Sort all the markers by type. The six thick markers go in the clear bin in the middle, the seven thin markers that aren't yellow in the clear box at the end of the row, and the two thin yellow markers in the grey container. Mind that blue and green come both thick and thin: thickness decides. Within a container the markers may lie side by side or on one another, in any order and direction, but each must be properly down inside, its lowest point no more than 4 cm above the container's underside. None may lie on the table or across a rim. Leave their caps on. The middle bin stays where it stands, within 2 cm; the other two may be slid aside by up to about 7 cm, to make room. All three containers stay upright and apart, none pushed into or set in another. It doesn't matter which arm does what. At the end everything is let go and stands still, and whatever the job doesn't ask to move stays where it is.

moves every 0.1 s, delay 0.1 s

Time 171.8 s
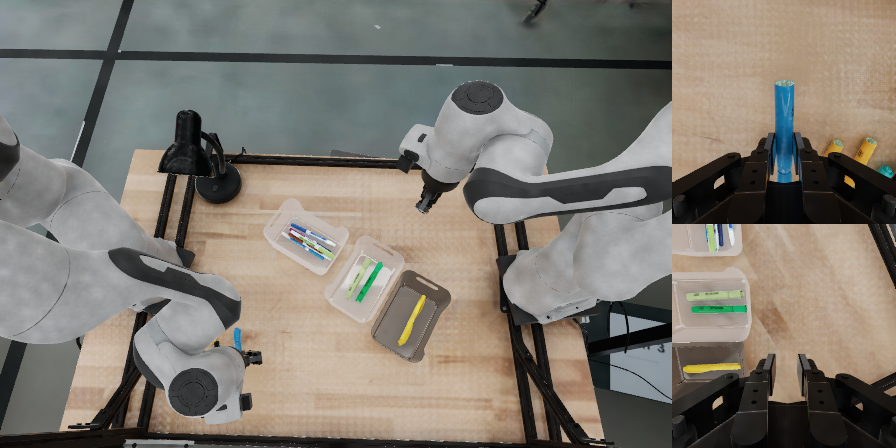C565 R556701354500600500554500584021e654588308 L455743281498596527401502486016e399589301

L562468540491531507490
L568467543492534505490
L570466542494534503490
L571467540496532500490
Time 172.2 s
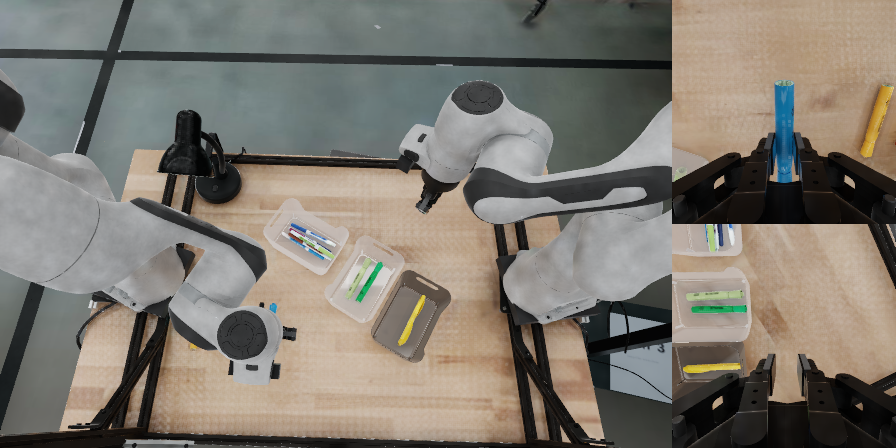C565 R556701354500600500554500584021e654588308 L474734295499598519401496512016e402586309

L572468538498530499490
L574473539500526498490
L576479540501523498490
L576495539501519498490
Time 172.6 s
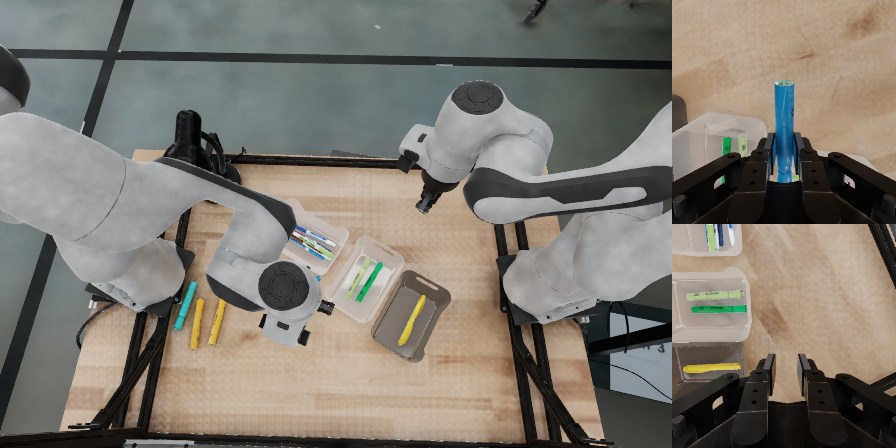C565 R556701354500600500554500584021e654588308 L494725309507598520408498539016e406586315

L577509537501516498490
L567534528499511499490
L558555519497507499490e590538581
L540572505495503501490e587546565
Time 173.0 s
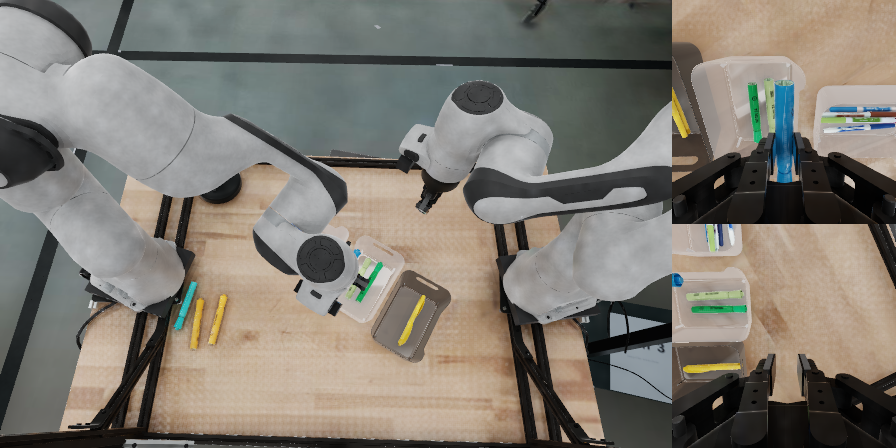C565 R556701354500600500554500584021e654588308 L514725325515595526415499553016e422589330

L526582494495502502490
L517571485495501502490
L514556482496501500490
L515533484497501499514
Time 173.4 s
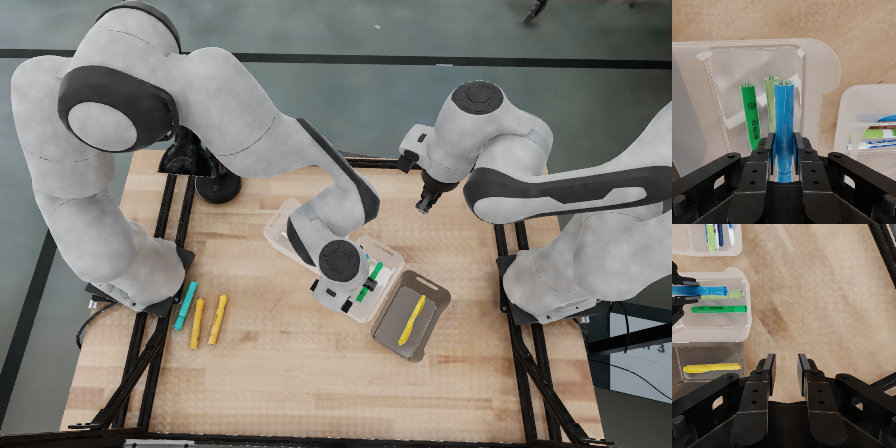C565 R556701354500600500554500584021e654588308 L519746328513596524416497555016e441599345

L515516487497501498512
L514505489498500498512
L513500491498500498500
L511499491
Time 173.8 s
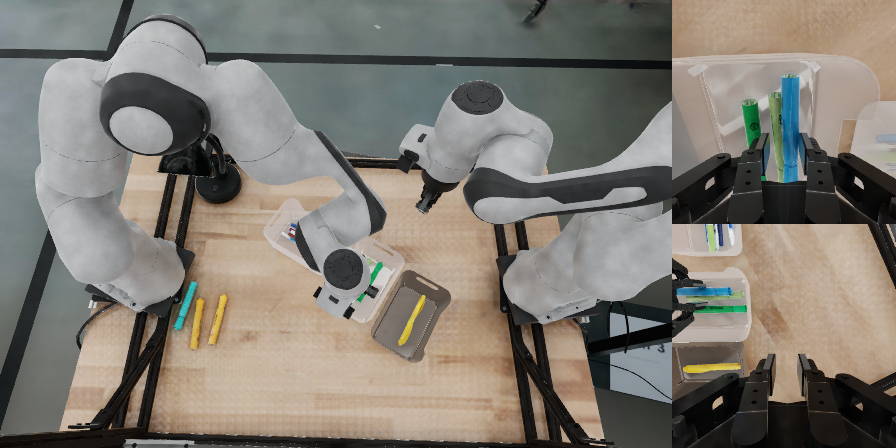C565 R556701354500600500554500584021e654588308 L520753327512596523416498555028e448605347

L509499491
L507500491
L506501491
L504501493
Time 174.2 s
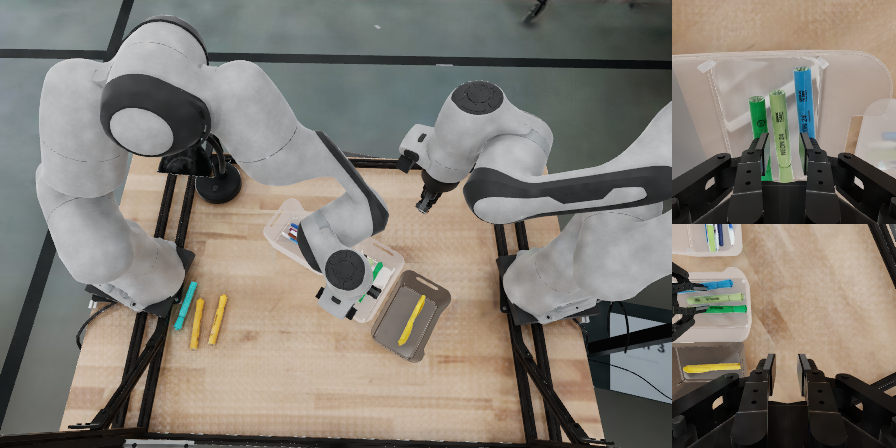C565 R556701354500600500554500584021e654588308 L522752326513596523416499555028e448605347

L502501496
hold
hold
hold
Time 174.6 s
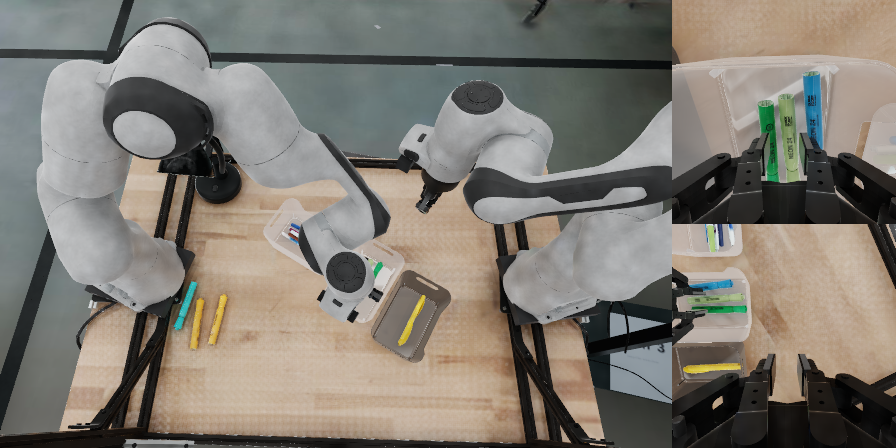C565 R556701354500600500554500584021e654588308 L523752325514597522417500555028e449605346

hold
hold
hold
L499486500
L499472500
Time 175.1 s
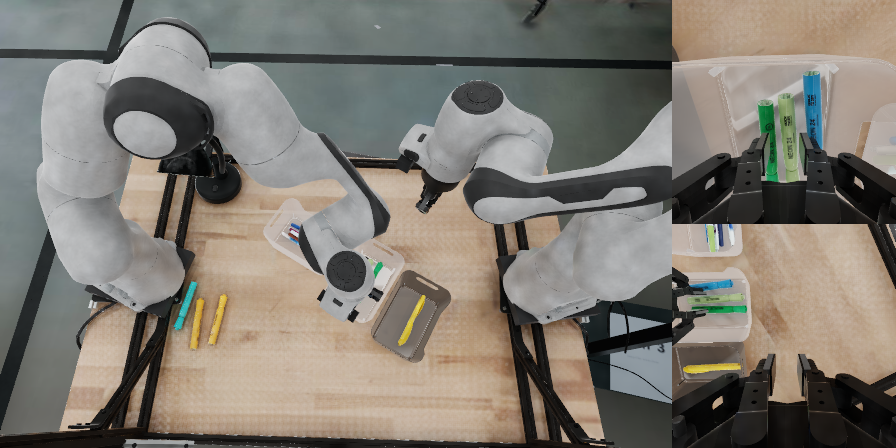C565 R556701354500600500554500584021e654588308 L523753325514597522416500554028e448605346

L494454498
L487438498
L461438494504500499500
L437444490507498499500
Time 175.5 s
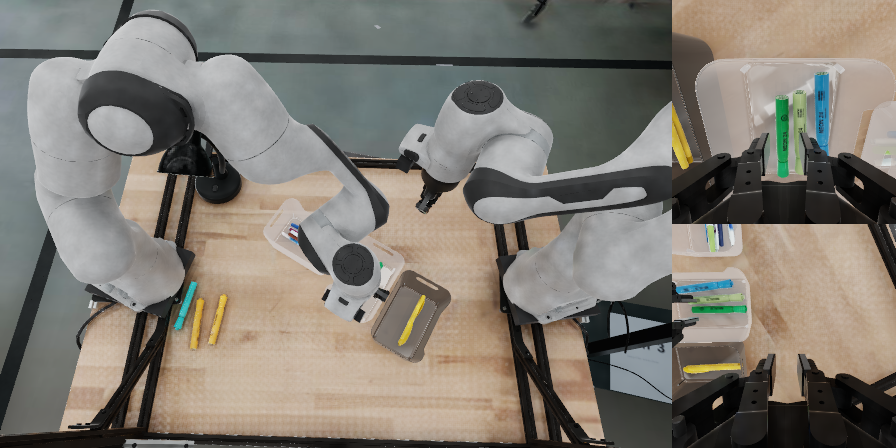C565 R556701354500600500554500584021e654588308 L524743321514597518415502553028e442600344

L415459486510495500500
L404471483512493499500
L400482484513491498500
L401488486514489497500
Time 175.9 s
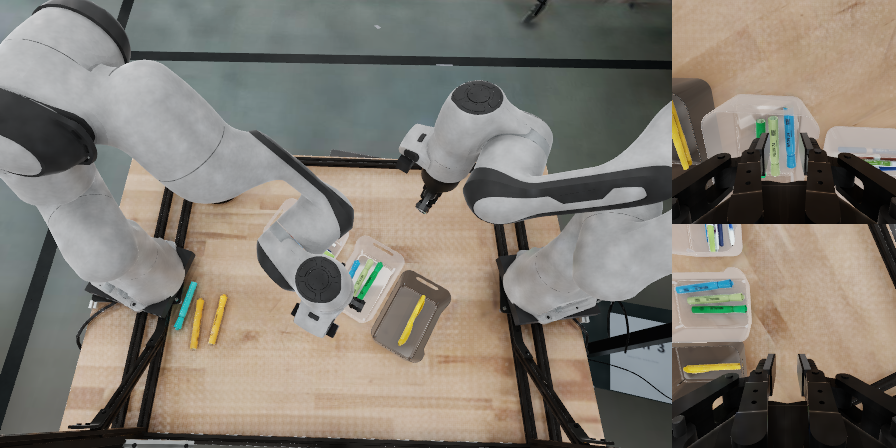C565 R556701354500600500554500584021e654588308 L506732311511597521412500548028e424589330

L403493487515487495500
L407495487516486494500
L409497489516486493500e409503466
L411498490516486493500e416506481
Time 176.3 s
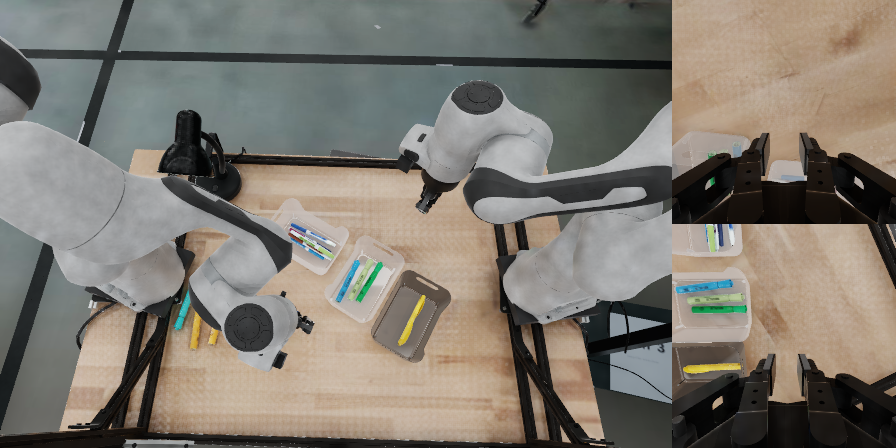C565 R556701354500600500554500584021e654588308 L479732301508595530407497536028e403586314

L413500489515486493500
L415503489514486493500
L419507491513488494500
L424511494512490494500
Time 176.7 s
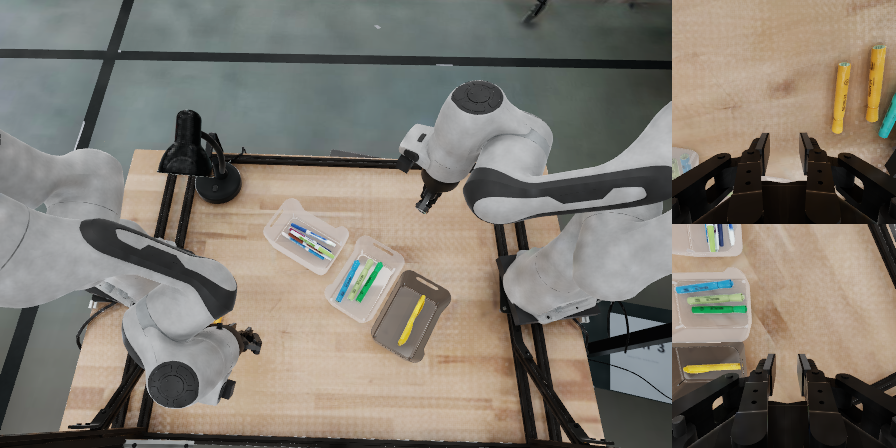C565 R556701354500600500554500584021e654588308 L453733292507591540403497523028e386587310

L443516505509492495500
L461520514507494497500
L479525523506496499500
L489529526504497500500
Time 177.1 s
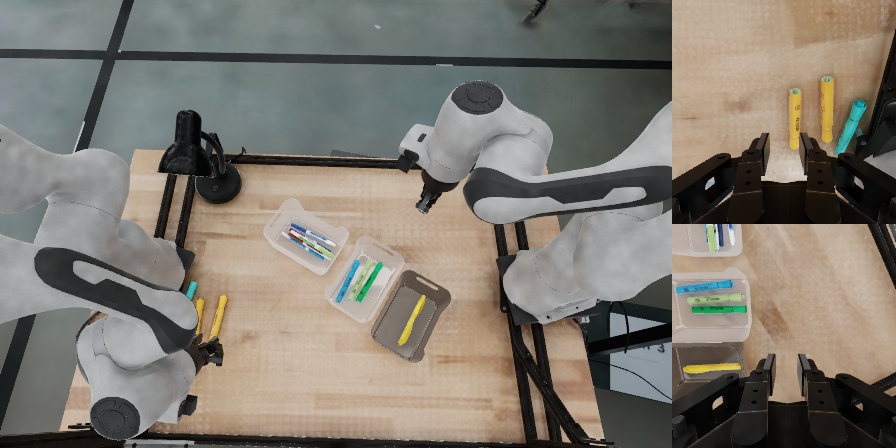C565 R556701354500600500554500584021e654588308 L436737288509588547401501517028e381588310

L496529525502498501500
L496528523501498502500
L494523519501498503500
L493520515500498503500e540501494
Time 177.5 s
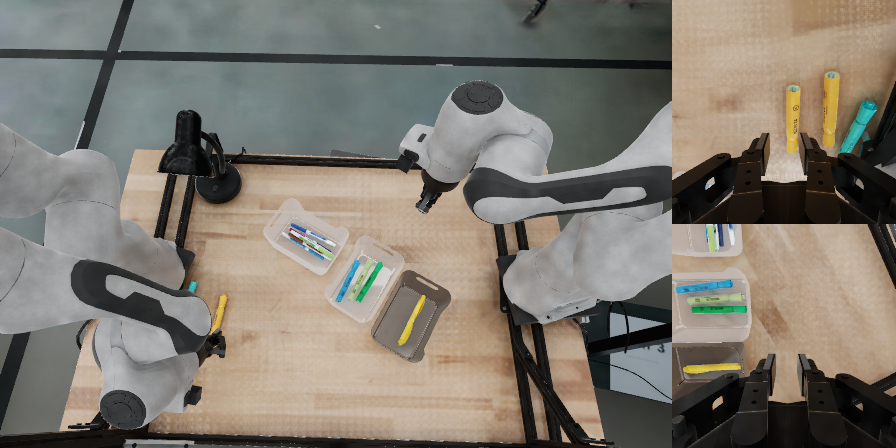C565 R556701354500600500554500584021e654588308 L437744294510586549401502516028e391587306

L493513511e525501497
L495507509
L496503509
L496502509
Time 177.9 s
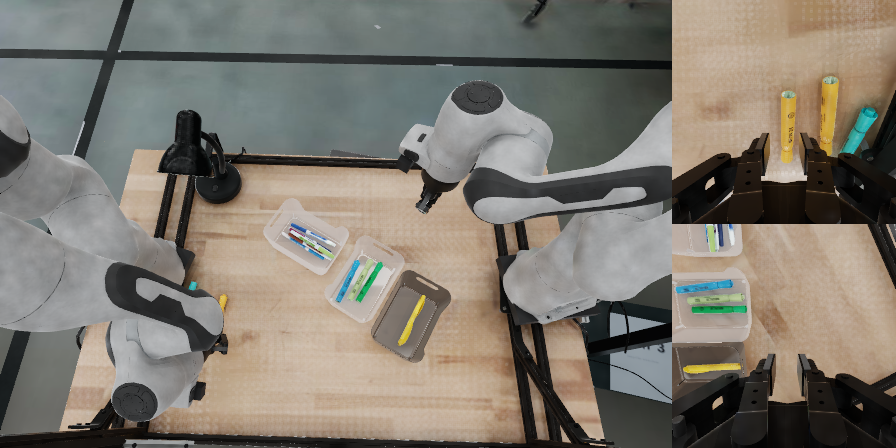C565 R556701354500600500554500584021e654588308 L436747295506588548401500513028e400588304

L497502509
L497502510
L498502510
L498501509
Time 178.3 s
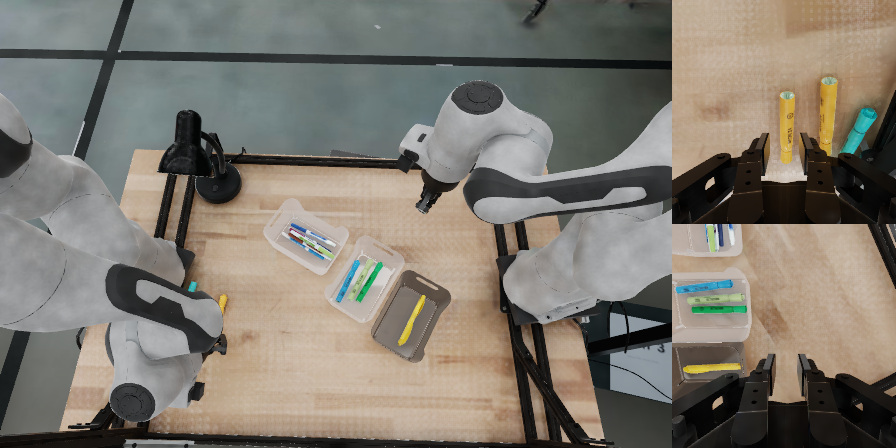C565 R556701354500600500554500584021e654588308 L435748295507587548401500514028e400588304

L498501507
L499500504
hold
hold
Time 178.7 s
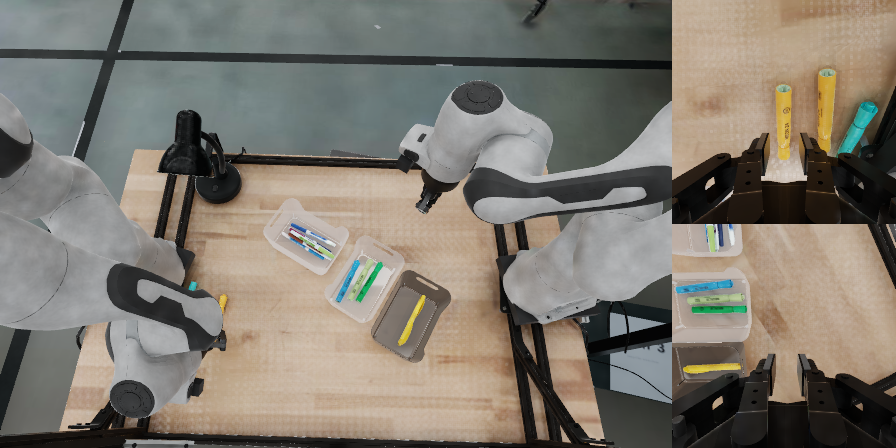C565 R556701354500600500554500584021e654588308 L435748297507587549401500514028e400588304

hold
hold
hold
hold
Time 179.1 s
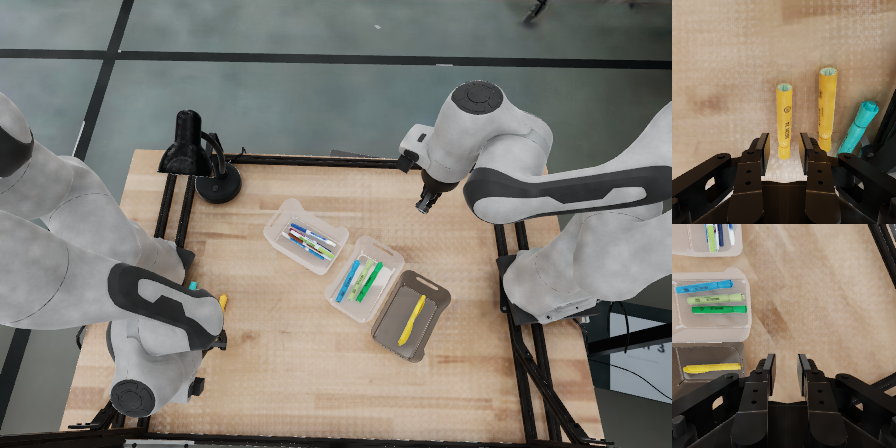C565 R556701354500600500554500584021e654588308 L435748297507587549401500514028e401588305

hold
hold
hold
hold
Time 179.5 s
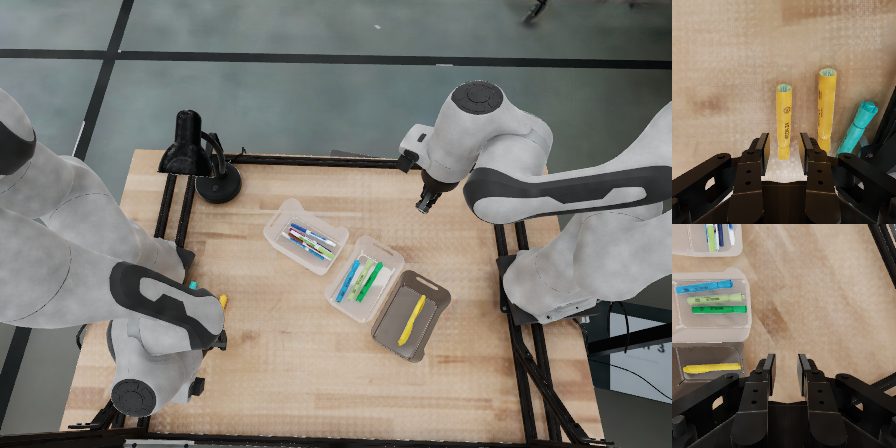C565 R556701354500600500554500584021e654588308 L435748297506587549401500514028e401588305

hold
hold
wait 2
L501503500
L501506500
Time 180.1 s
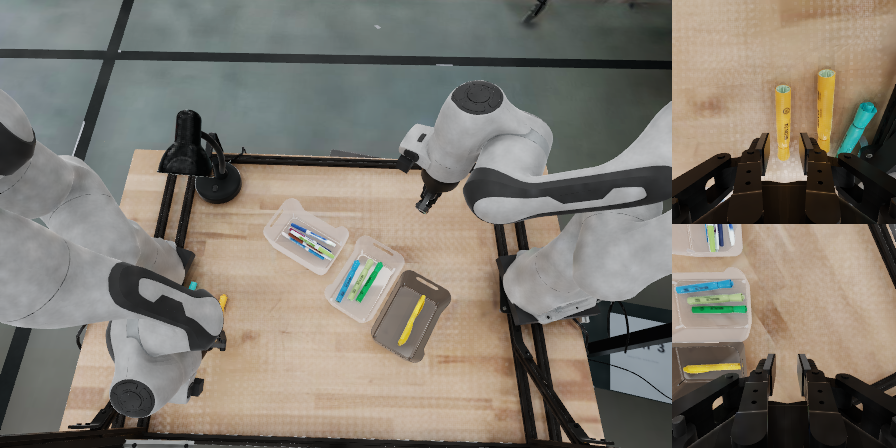C565 R556701354500600500554500584021e654588308 L435748297507587549401500514028e401588304

L502513503
L506518508
L510520512
L511521516
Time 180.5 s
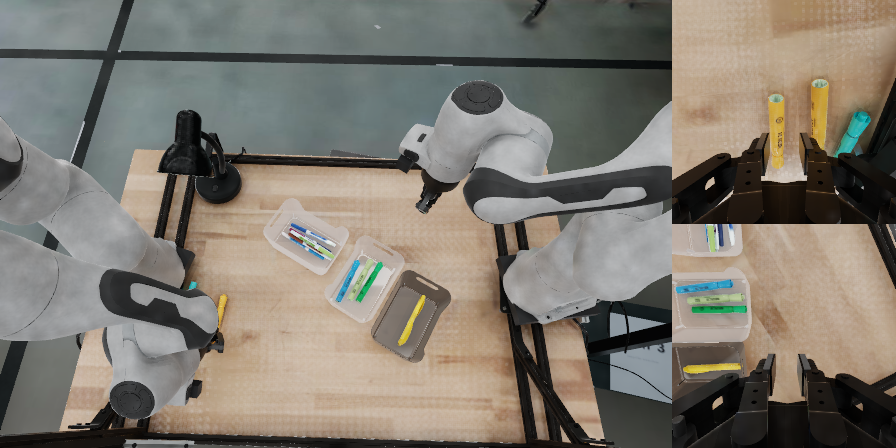C565 R556701354500600500554500584021e654588308 L433751296506587548401499513028e398589299

L509518516
L507516513
L505513510
L504511508
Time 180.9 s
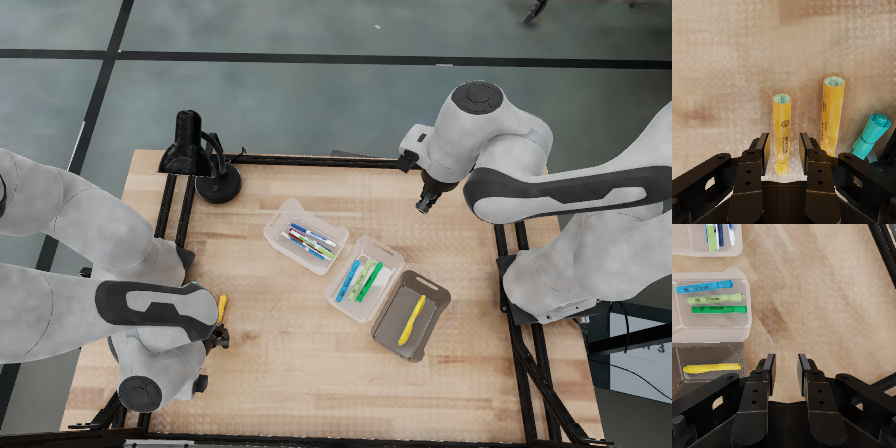C565 R556701354500600500554500584021e654588308 L435755299507587549401500513028e395593291

L503510507
L503509506
L503508506
L503508506
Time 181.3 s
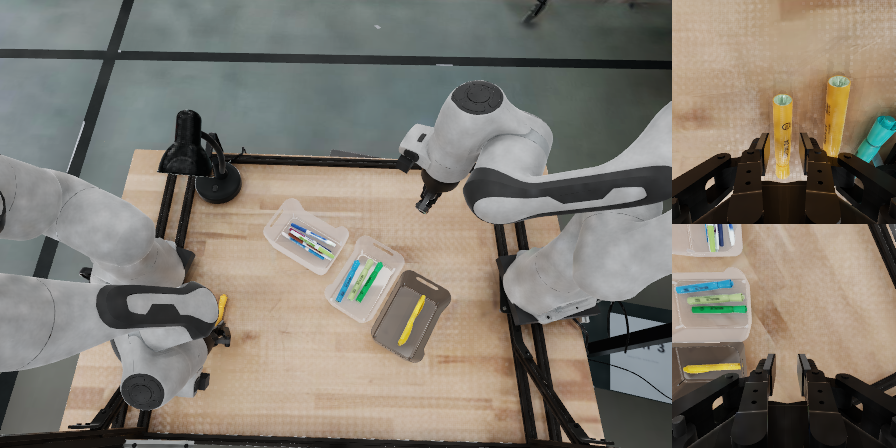C565 R556701354500600500554500584021e654588308 L435756300507586550401501513028e395595288

L502507505500501501472
L502506504500501501472
L502505503500501501476
L502504503500501501484
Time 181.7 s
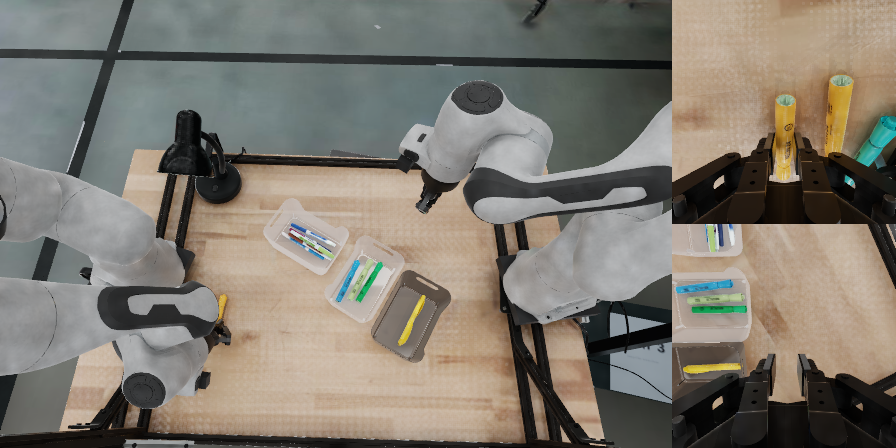C565 R556701354500600500554500584021e654588308 L435757301507586550401500514016e396595286

L501495498500501501484
L501487494500501501484
L499472485
L494460477
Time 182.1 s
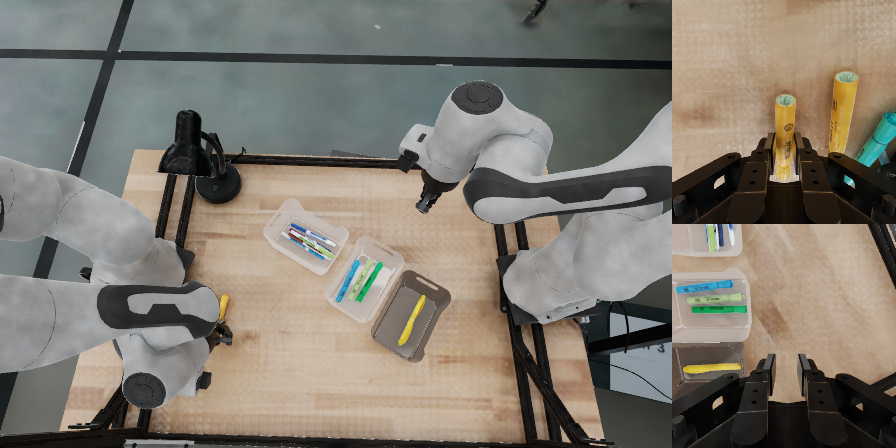C565 R556701354500600500554500584021e654588308 L437755301509586550401501515016e396594289

L489468478
L485479484499498504490e532481556
L483490491498497505490e524490534
L487497497499498504490
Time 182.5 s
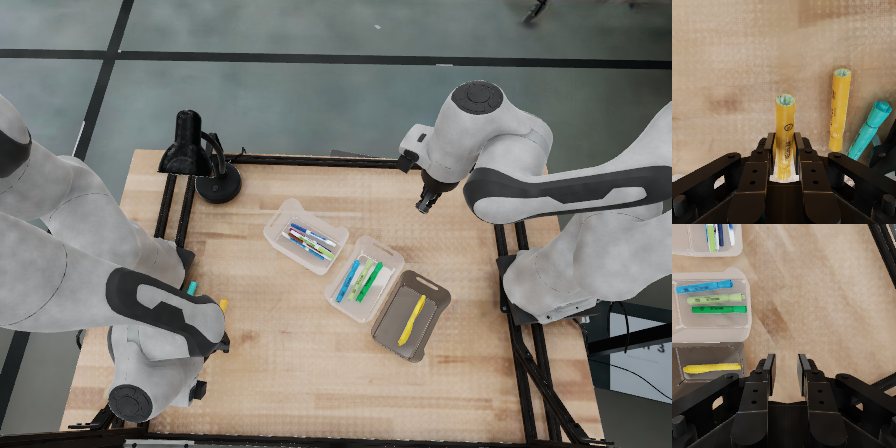C565 R556701354500600500554500584021e654588308 L437747296510586549401502516016e400588305

L493499500
L496499502
L498500502
hold
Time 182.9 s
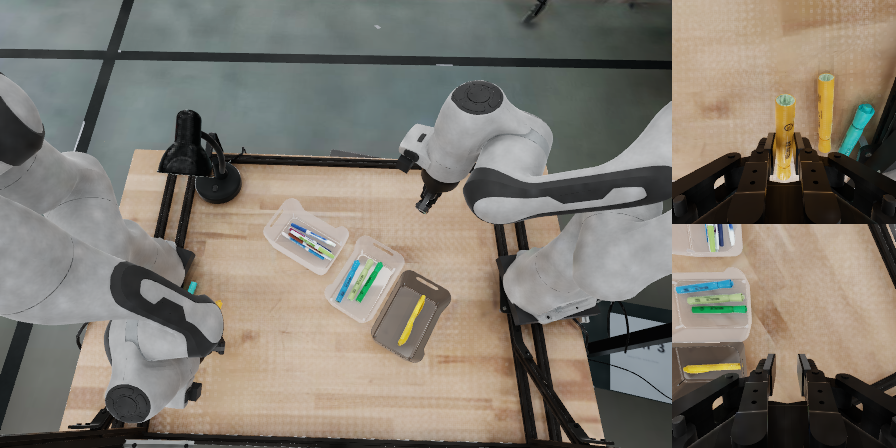C565 R556701354500600500554500584021e654588308 L435746295508587549401500516016e403587308

hold
hold
hold
hold
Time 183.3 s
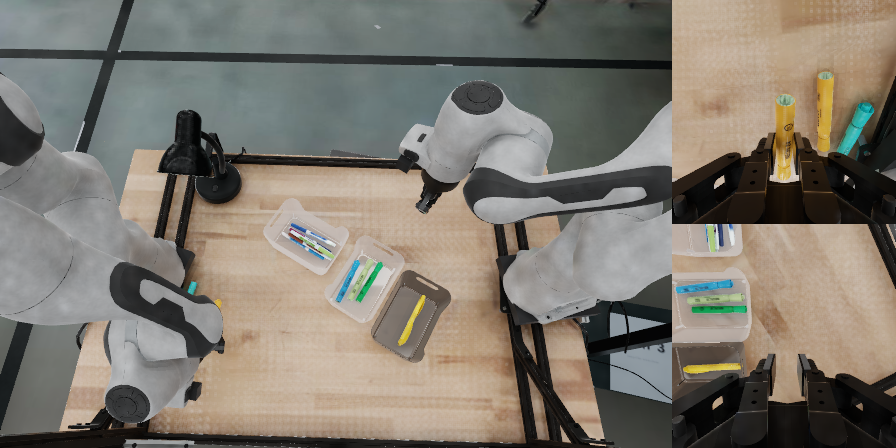C565 R556701354500600500554500584021e654588308 L435746295508587549401500515016e403587308

hold
hold
hold
hold
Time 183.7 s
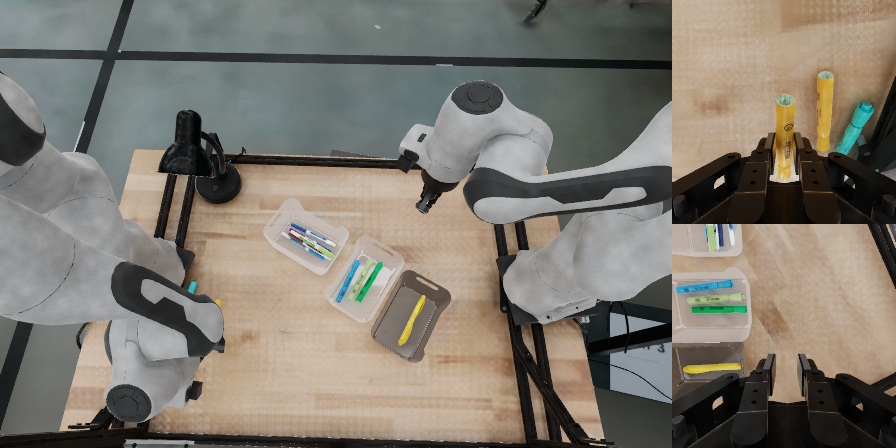C565 R556701354500600500554500584021e654588308 L435747296507587549401500514016e403587308

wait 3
L512493501499501501490
L523486503498503502490
L546478509495507504490
L567472515492512505490
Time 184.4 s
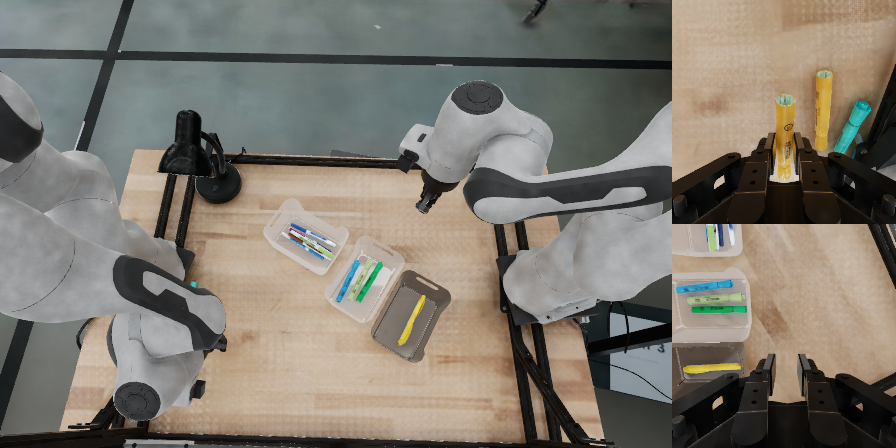C565 R556701354500600500554500584021e654588308 L436746296503587548401496513016e402587308

L582469520488515505490
L588470522486516506490
L587471524486517505490
L586474524487517504490
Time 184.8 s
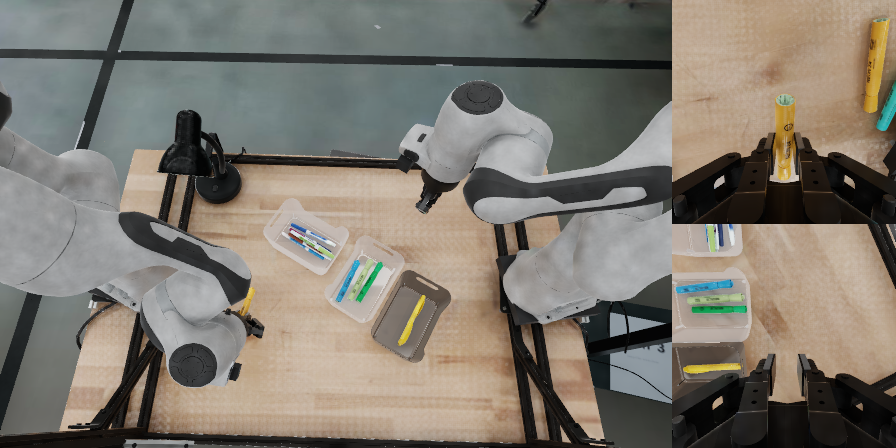C565 R556701354500600500554500584021e654588308 L457738302500592540403490524016e397586311

L586476524491518501490
L587478524495519498490
L587483522499518494490
L588488521502517491490
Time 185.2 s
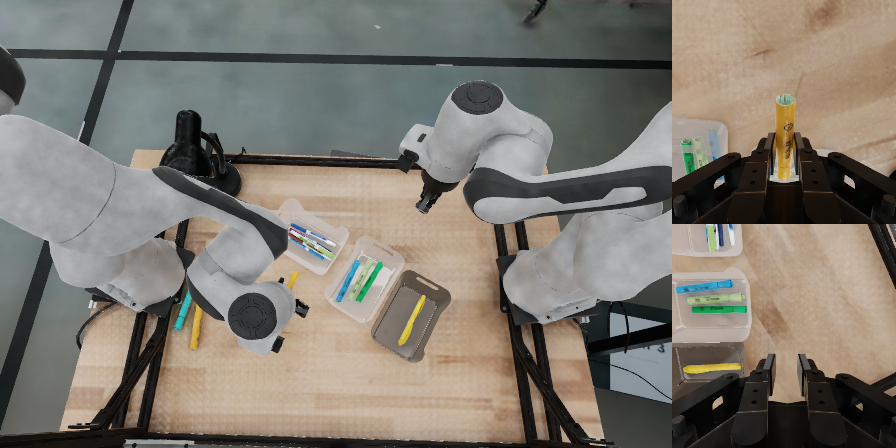C565 R556701354500600500554500584021e654588308 L482730312505594534408491538016e404586315

L589497521505516490490
L590504520506513488490
L581522516505509490490
L571537514505506492490
